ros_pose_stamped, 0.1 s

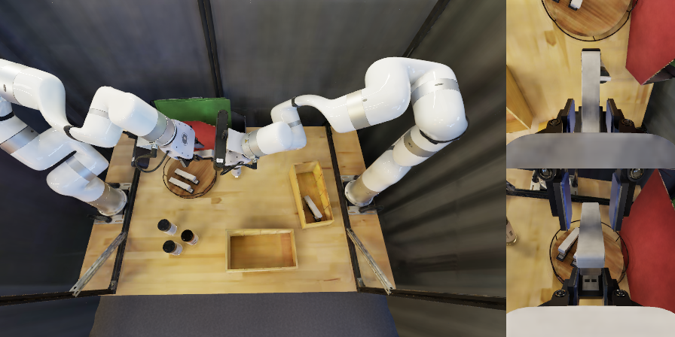R 63 55 281, 18 70 -70, 98 -6 18, 23. L 58 109 329, 15 -34 -93, 98 -6 18, 36. Camera -328 -60 1002, 43 -1 -90, -4 -100 0
right_pose: {position: {x: 0.0633, y: 0.0553, z: 0.2808}, orientation: {x: -0.648, y: -0.654, z: -0.336, w: 0.198}}
right_gripper: {position: 0.0226}
left_pose: {position: {x: 0.0580, y: 0.1092, z: 0.3287}, orientation: {x: 0.726, y: 0.662, z: -0.060, w: 0.176}}
left_gripper: {position: 0.0361}

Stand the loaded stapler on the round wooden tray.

right_pose: {position: {x: 0.0633, y: 0.0551, z: 0.2804}, orientation: {x: -0.647, y: -0.654, z: -0.337, w: 0.199}}
right_gripper: {position: 0.0000}
left_pose: {position: {x: 0.0595, y: 0.1096, z: 0.3188}, orientation: {x: 0.730, y: 0.670, z: -0.020, w: 0.137}}
left_gripper: {position: 0.0369}
